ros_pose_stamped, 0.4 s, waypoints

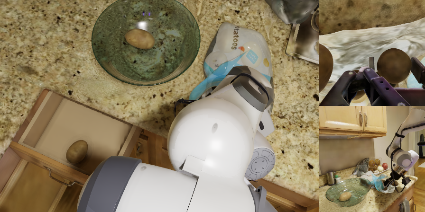R 556 -137 25, 60 17 -78, 9 96 27, 60. Camera 144 -32 1010, 38 5 -92, 12 -99 0
pose: {position: {x: 0.5563, y: -0.1367, z: 0.0254}, orientation: {x: 0.085, y: 0.941, z: 0.116, w: 0.308}}
gripper: {position: 0.0600}

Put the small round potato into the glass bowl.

pose: {position: {x: 0.5556, y: -0.1364, z: 0.0277}, orientation: {x: 0.086, y: 0.940, z: 0.118, w: 0.309}}
gripper: {position: 0.0556}
